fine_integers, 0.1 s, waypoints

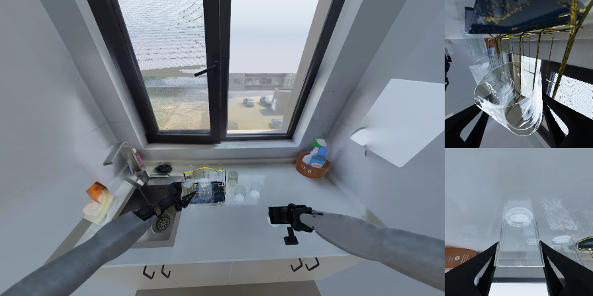R 459 -207 67, 50 1 -87, -2 100 0, 68. L 565 228 125, 65 -76 5, 76 66 3, 84. Base. Camera 152 60 674, 82 0 -58, 0 -100 0
45917,-20709,6655,-287,26219,134,6762,56541,22773,12511,6679,14115,-6601,8437,0,0,0

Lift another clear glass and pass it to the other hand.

45151,-20762,7047,-207,26140,111,5788,55815,23593,12545,6715,14108,-6643,8522,-1,0,-1
